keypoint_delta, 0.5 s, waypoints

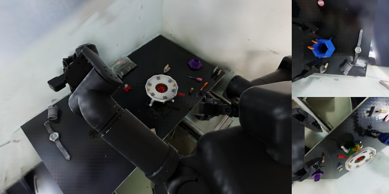R 267 740 444, -45 72 53, 6 -57 82, 94. L -316 685 435, -15 97 -21, -81 0 59, 79. Camera 767, 1 83 56, 100 -1 0

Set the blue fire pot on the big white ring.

R500500500 L500503499546501468457501533
